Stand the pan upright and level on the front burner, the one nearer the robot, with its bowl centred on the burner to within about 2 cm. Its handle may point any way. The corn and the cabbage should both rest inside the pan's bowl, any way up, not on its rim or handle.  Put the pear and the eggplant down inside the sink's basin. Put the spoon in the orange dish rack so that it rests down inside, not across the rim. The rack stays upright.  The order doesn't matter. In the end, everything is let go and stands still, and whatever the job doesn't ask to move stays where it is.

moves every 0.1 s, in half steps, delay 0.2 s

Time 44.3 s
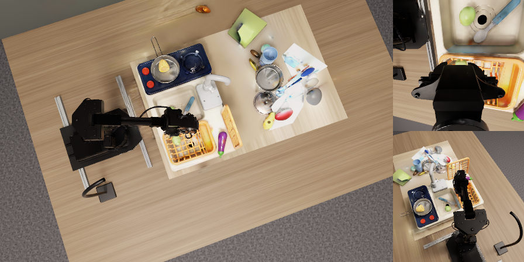C583 R485772284473596497408473472035

R504498476494500503500
R504498476494502503500
R505498477493500501500
R504494484
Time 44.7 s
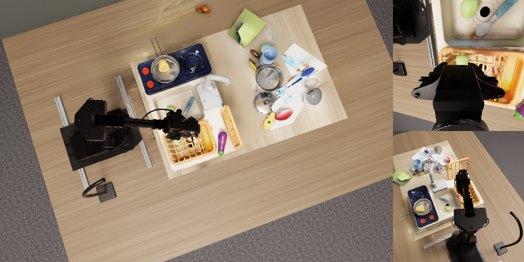C583 R485772282472596495408471472035

R501494490
R503494491
R503494491
R503494491
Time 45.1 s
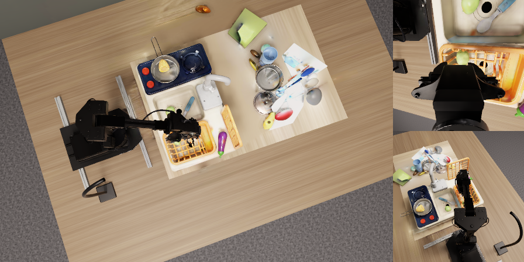C583 R485772280471595493409470472035

R501496493
R500498497
hold
hold
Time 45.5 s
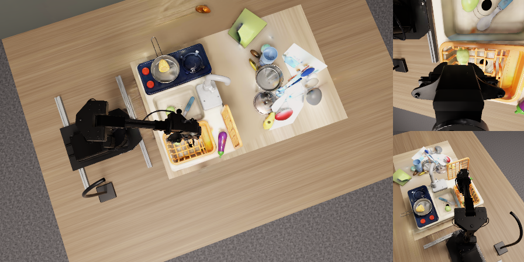C583 R486772280471595492409470472035

hold
R496526499
R493546499500502500500
R492550500500504503500
R489534500
R492528500
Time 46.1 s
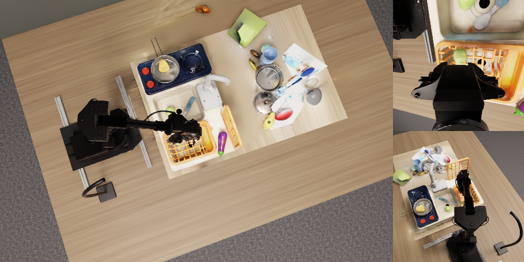C583 R486776279471595492409470472035

R493530499
R493530499
R493526499
R496516499
